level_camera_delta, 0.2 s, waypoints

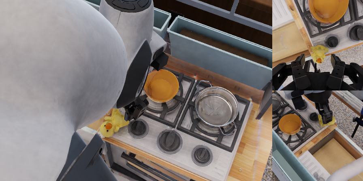R -38 774 332, -8 99 -9, 70 -1 -71, 58. Camera 859, 0 90 43, 100 0 0

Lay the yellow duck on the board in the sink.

R492504493492501497499
